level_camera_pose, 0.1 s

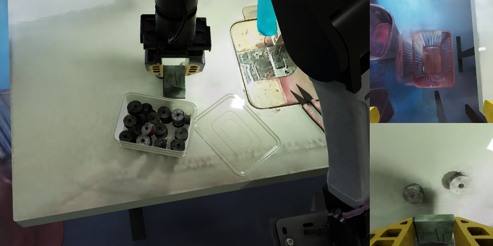R -19 678 411, -4 99 -14, 100 5 2, 34. L -469 411 302, -7 90 43, 99 0 16, 94. Camera 717, 0 91 42, 100 0 0
R495669353496599486600505502034 L383603326493590543599500516094

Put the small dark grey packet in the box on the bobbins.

R494659347494599485600505496028
